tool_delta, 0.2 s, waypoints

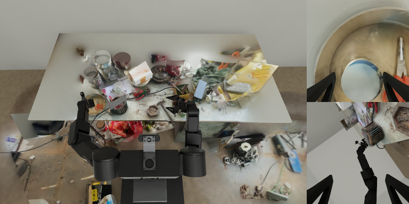R 99 1066 554, -91 24 33, 1 82 -57, 80. L -556 1261 633, -15 91 39, 93 0 36, 73. Camera 1293, 0 88 47, 100 0 0

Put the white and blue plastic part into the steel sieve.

R500500500500500500502 L507500484500500500501
